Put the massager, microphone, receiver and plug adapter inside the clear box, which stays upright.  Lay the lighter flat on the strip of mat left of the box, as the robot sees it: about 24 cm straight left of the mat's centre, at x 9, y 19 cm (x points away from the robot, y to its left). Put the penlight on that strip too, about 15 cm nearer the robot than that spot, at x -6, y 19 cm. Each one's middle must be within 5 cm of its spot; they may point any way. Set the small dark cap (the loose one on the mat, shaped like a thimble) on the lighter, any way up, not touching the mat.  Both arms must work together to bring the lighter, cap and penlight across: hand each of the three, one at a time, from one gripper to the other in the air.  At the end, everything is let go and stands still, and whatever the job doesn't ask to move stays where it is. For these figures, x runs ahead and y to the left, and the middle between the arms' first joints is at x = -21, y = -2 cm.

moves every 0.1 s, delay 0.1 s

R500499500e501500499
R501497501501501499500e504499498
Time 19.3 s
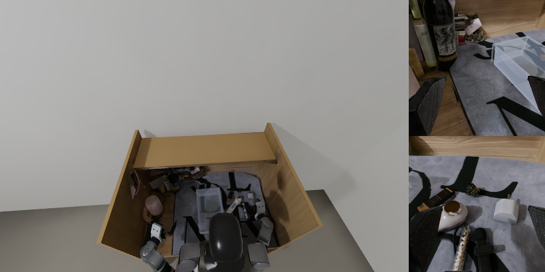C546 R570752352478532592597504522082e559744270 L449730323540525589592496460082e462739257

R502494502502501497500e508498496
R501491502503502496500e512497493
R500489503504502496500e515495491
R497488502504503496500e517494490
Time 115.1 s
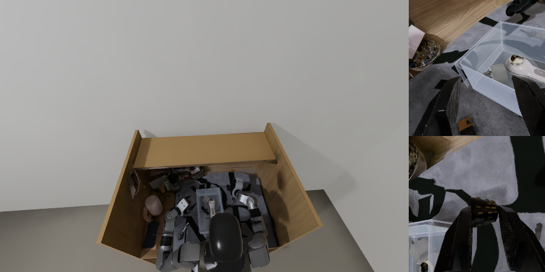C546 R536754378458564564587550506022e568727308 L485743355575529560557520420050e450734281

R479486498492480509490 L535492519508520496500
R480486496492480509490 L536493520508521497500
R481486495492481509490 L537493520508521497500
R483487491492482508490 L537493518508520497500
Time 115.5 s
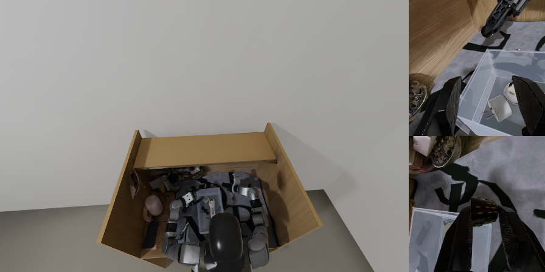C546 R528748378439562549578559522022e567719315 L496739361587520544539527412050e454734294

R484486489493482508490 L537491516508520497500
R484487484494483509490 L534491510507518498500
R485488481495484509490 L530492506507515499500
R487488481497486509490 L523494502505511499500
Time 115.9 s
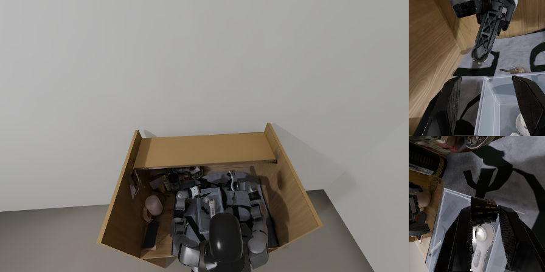C546 R520742372421555527562571535022e565711320 L509736366596514525519535408050e462731307

R489487483498488508490 L519493500505509499500
R492490488499491506490 L512494499503506499500
R494490492500493504490 L508495500502503499500
R498493497501497502490 L506495500
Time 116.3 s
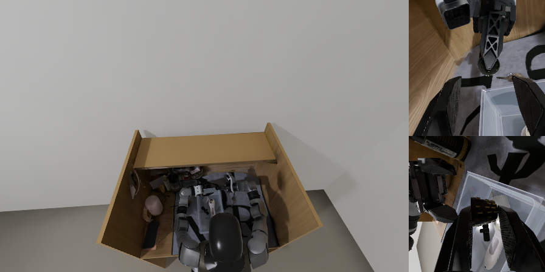C546 R516739367415550517552575540022e565710320 L511736366597513521515537408050e465730310

R500496500 L506495500
R501497502 L506495500
R502497503 L506495500
R502497503 L506495500
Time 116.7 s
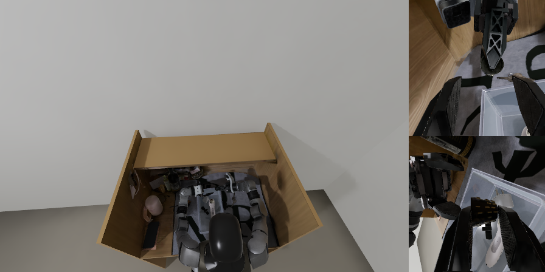C546 R516739367415550516552575541022e565710320 L511735366597513521515537408050e465730310

R502497503 L506496500
R502497503 L506496500
R502497503 L505496500
R502497503 L505496500
R501497503 L505496500
R502497503 L505496500
R502497503 L505495500
R502497503 L505496500
R502497503 L504496500
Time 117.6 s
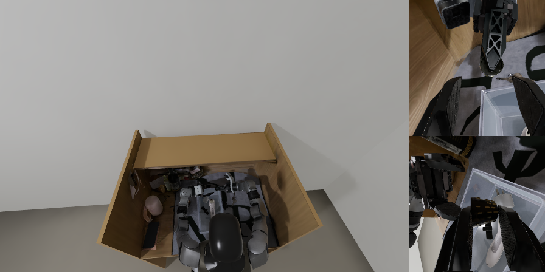C546 R516739367415550516552575541022e565710320 L512735365597513521515537408050e465730310

R501497503 L504495501
R502497503 L504495501
R502497503 L504495501
R502497503 L504496500
R502497503 L504496500
R502497503 L503497500
R501497503 L503497500
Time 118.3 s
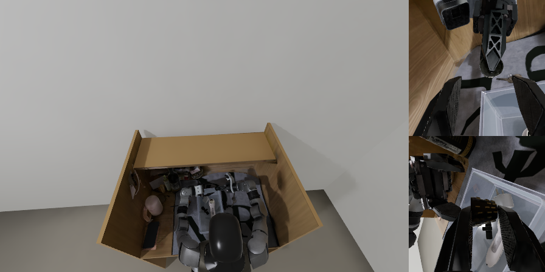C546 R517739367415550516552575540022e565710320 L512735365597513520514538408050e465730311

R500497502 L502497501
R500497501 L502496501
R500497501 L501498500
R499497501
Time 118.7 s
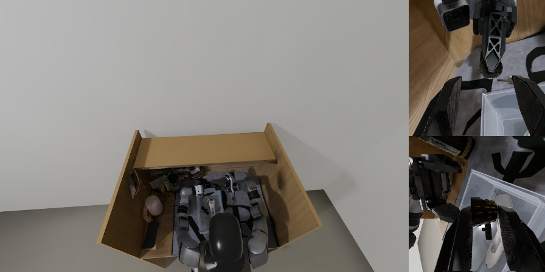C546 R517739367415550517552575540022e565710320 L512734366597512520514538409050e465730311

R499498500
hold
R499498500
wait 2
L506501501
L511502502
L513503502
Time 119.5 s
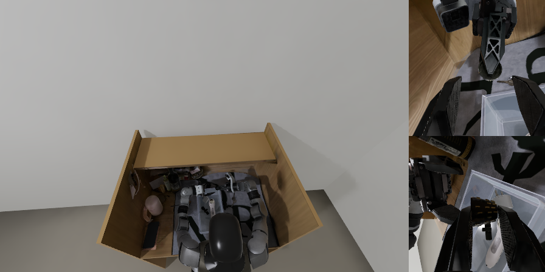C546 R517739367415550517552575541022e565709320 L515734365597511520514538408050e466730311

L510504502501501501500
L506502502
L505502502
L505502501
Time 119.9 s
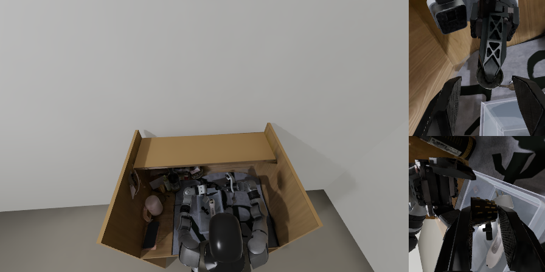C546 R517739367415549517552575540022e565709320 L517735366598511519514538408050e468730312

L506502501
L506501501
L506501501
L506501501
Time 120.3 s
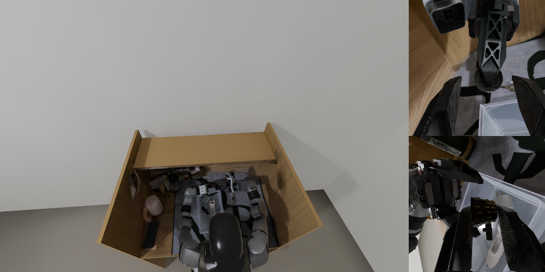C546 R517739367415549517552575540022e565709320 L519736366598511519514538408050e469730312

L504500501
L502500501501500501460
L501500501501500501460
L501500501501500501464
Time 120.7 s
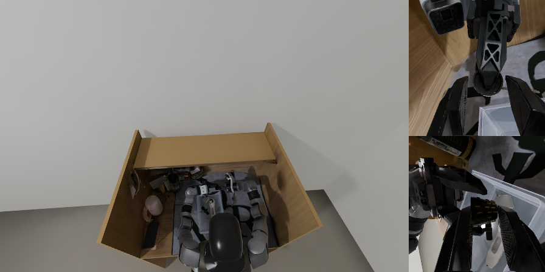C546 R517739367415549517552575540022e565709320 L520736366598511519514538409027e469730312

L501500500501501501474
L501500500501501501474
L501500500501501501474
hold
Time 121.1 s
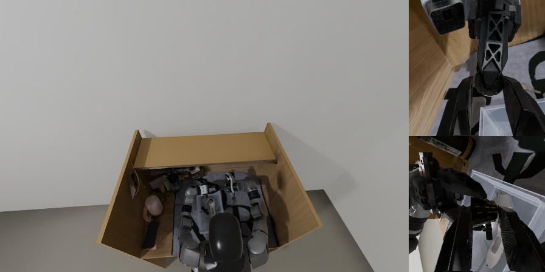C546 R517739367415549517552575540022e565709320 L520736366598510519514538409027e469730312

hold
hold
hold
R499500500500499500526
R499500500500499500526
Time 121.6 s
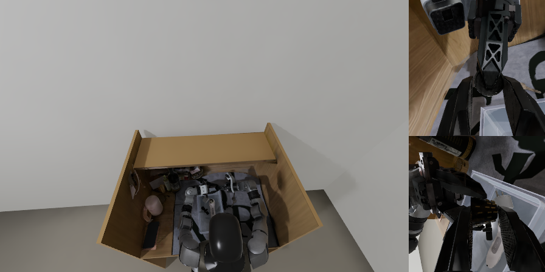C546 R516738367414548517551576541035e565709320 L520736366598511519513539409027e470730312

R500501500500500500520
R502505500
R501504499
R501504499
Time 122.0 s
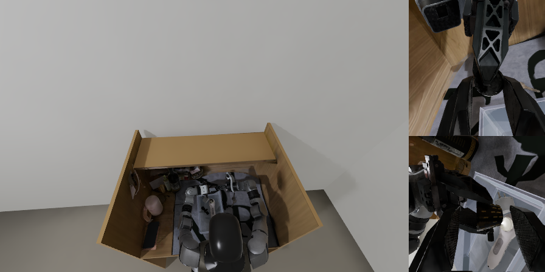C546 R516737367414549517551575542046e565709320 L520736366598511518513539409027e470730312

R501504499
R506503495503497497500
R511503491507493496500
R516506488513490493500 L492505501497495500490
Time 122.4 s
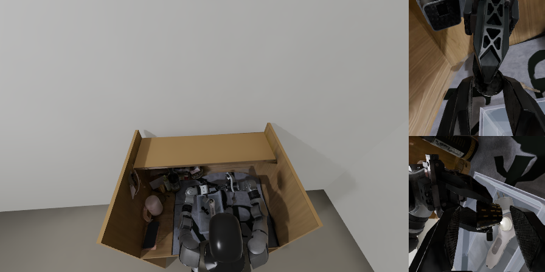C546 R519737366415549516550572548046e568710319 L520736366597511519514538409027e468731311

R517511486516489492500 L483509501494491501490
R516517485519489491518 L475510498491487502490
R514520486520489492518 L471507496491485502490
R514523487521490492510 L468503492491483502490
